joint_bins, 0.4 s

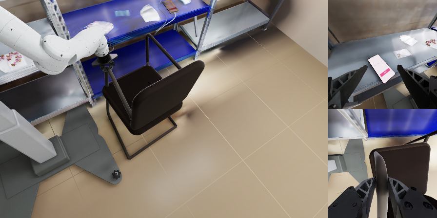R joints -137 -58 131 -79 -9 41 50, 15 -587 -2, 0 -8 -100, -7 -99 8, 25. L joints 121 -85 -143 -101 7 8 -73, 249 404 135, 75 -30 -59, -36 -93 2, 82. Camera -789 -359 950, 38 -34 -86, -54 -83 9

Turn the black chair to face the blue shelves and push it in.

146 128 127 129 132 140 120 56 128 128 128 128 128 128 128 255
